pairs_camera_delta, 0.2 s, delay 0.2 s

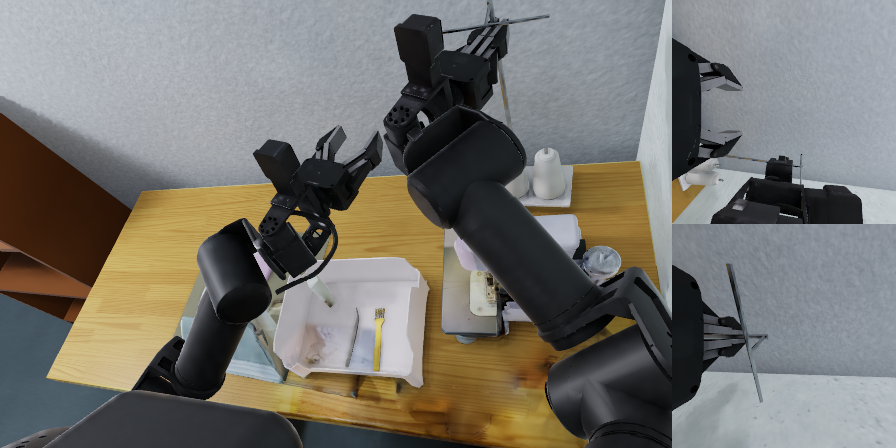R 221 -263 633, 61 -75 24, 71 38 -60, 7. L 35 -136 720, 50 -78 37, 79 23 -57, 64. Camera 823, -39 -52 -76

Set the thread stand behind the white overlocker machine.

R: position x=+13 y=+12 z=+16 rotation rx=-0.8 ry=+1.4 rz=+0.3 grip=-7 | L: position x=+0 y=+0 z=+0 rotation rx=+0.1 ry=+0.0 rz=+0.0 grip=+1
